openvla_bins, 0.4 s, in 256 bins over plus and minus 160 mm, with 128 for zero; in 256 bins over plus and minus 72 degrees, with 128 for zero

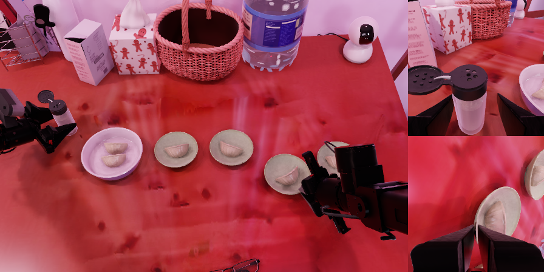R 207 113 768, -30 7 95, -44 -90 -7, 5. L -330 -39 875, 72 -30 63, 66 58 -47, 57. Camera 708, -3 -61 -79

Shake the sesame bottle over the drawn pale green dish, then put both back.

127 150 111 128 128 128 0 130 128 129 128 128 128 0
